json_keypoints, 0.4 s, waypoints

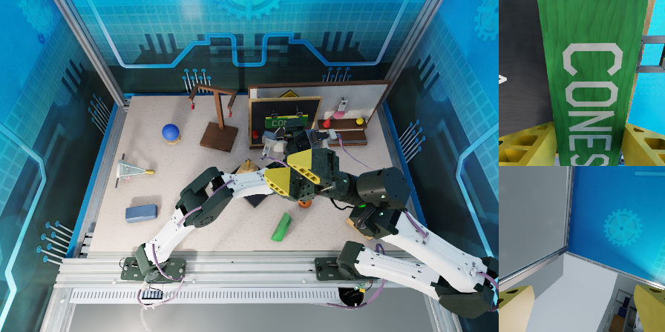R 84 -58 528, 5 89 46, 15 45 -88, 74. L 418 -138 232, 100 6 2, -2 3 100, 45. Camera -158 -4 961, 50 0 -87, -1 -100 -1
{"right": {"points": [78.0, -164.4, 472.7, 76.9, -79.2, 569.4, 91.1, -36.9, 486.6]}, "left": {"points": [298.3, -144.6, 230.1, 417.5, -136.9, 264.5, 418.7, -138.8, 199.8]}}

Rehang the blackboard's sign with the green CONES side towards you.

{"right": {"points": [77.8, -164.1, 472.5, 76.8, -79.1, 569.7, 91.3, -36.4, 485.9]}, "left": {"points": [300.4, -144.2, 220.0, 420.1, -136.4, 247.1, 420.2, -136.6, 193.2]}}
